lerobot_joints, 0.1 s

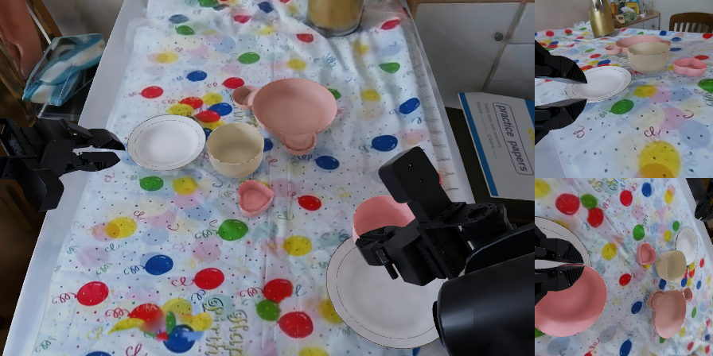R joints 20 -48 -29 -139 -15 69 56, 383 -350 105, 50 38 -78, 65 -76 5, 3. L joints -54 40 -60 -79 -35 -20 -30, 605 69 63, 51 -62 -59, -33 49 -81, 22. Camera 16 -203 699, 64 0 -77, 0 -100 0
{"right_j1.pos": 19.9, "right_j2.pos": -48.4, "right_j3.pos": -28.9, "right_j4.pos": -139.3, "right_j5.pos": -14.5, "right_j6.pos": 68.6, "right_j7.pos": 55.7, "right_grip.pos": 4, "left_j1.pos": -54.3, "left_j2.pos": 40.0, "left_j3.pos": -60.0, "left_j4.pos": -78.8, "left_j5.pos": -35.0, "left_j6.pos": -20.2, "left_j7.pos": -30.3, "left_grip.pos": 23}

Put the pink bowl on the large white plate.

{"right_j1.pos": 23.7, "right_j2.pos": -46.3, "right_j3.pos": -31.7, "right_j4.pos": -141.8, "right_j5.pos": -13.7, "right_j6.pos": 68.7, "right_j7.pos": 55.8, "right_grip.pos": 0, "left_j1.pos": -54.3, "left_j2.pos": 40.0, "left_j3.pos": -60.0, "left_j4.pos": -78.8, "left_j5.pos": -35.0, "left_j6.pos": -20.2, "left_j7.pos": -30.3, "left_grip.pos": 23}
